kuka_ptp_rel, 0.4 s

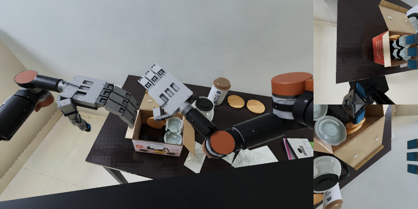R joints -34 92 -14 -89 133 -67 -102, 512 -72 200, 39 -22 -89, -92 -4 -39, 129, tips -101 -37 149, -155 -189 135, -125 -206 133, -98 -227 129. L joints -142 -80 -57 45 -116 -93 -88, 449 159 196, -1 0 -100, 20 -98 0, 132, tips -103 40 146, -150 194 133, -121 211 132, -88 222 133. Torso joints 505. Base. Head -8 52. Camera 129 -9 682, 61 -8 -79, -13 -99 0

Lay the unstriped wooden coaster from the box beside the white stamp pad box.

R: GRIP(129.9)
L: GRIP(135.3)
SET_base({forward 4.5, left 5.4, turn_left 2.07})
